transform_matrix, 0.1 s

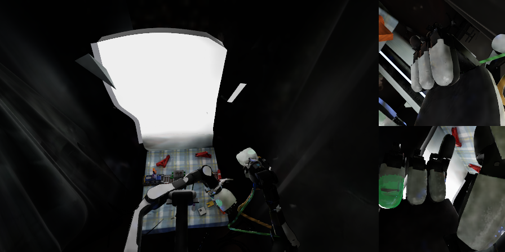R 419 -330 249, -5 34 -94, -99 -17 0, 30, tips 53 106 65, 60 52 70, 27 85 -6, 44 78 -15, 57 75 -29. L 289 -209 80, -29 21 -93, -78 -62 10, 68, tips 35 -119 75, 40 -28 83, 19 -77 4, 34 -75 -9, 48 -74 -22. Camera -47 -45 1183, 64 0 -77, -3 -100 -3
right matrix: 0.158 -0.986 -0.055 0.419 -0.924 -0.167 0.344 -0.330 -0.348 -0.004 -0.938 0.249; gripper: 0.030; thumb: 0.053 0.106 0.065; index: 0.060 0.052 0.070; middle: 0.027 0.085 -0.006; ring: 0.044 0.078 -0.015; little: 0.057 0.075 -0.029
left matrix: 0.560 -0.777 -0.287 0.289 -0.755 -0.621 0.209 -0.209 -0.340 0.100 -0.935 0.080; gripper: 0.068; thumb: 0.035 -0.119 0.075; index: 0.040 -0.028 0.083; middle: 0.019 -0.077 0.004; ring: 0.034 -0.075 -0.009; little: 0.048 -0.074 -0.022

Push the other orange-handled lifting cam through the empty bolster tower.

right matrix: 0.159 -0.986 -0.055 0.419 -0.924 -0.168 0.342 -0.330 -0.347 -0.004 -0.938 0.249; gripper: 0.036; thumb: 0.053 0.105 0.065
left matrix: 0.528 -0.809 -0.259 0.285 -0.777 -0.583 0.239 -0.211 -0.344 0.075 -0.936 0.072; gripper: 0.065; index: 0.040 -0.027 0.083
